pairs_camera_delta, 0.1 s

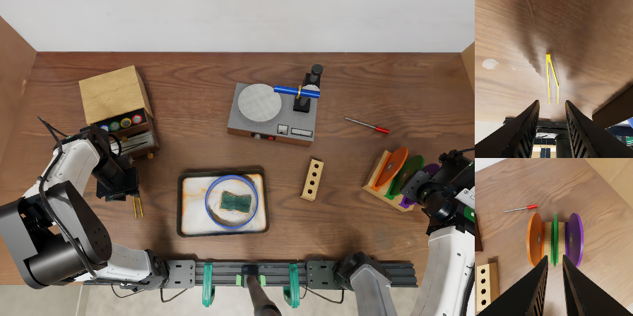R 453 60 638, 34 -21 92, 83 52 -19, 22. L -309 109 743, 7 54 84, 97 -24 8, 37. Camera 786, 0 -34 -94

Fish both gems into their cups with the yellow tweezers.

R: position x=+0 y=+0 z=+0 rotation rx=+0.0 ry=+0.1 rz=+0.0 grip=+2 | L: position x=+1 y=+1 z=+2 rotation rx=-0.1 ry=+0.0 rz=-0.1 grip=+1
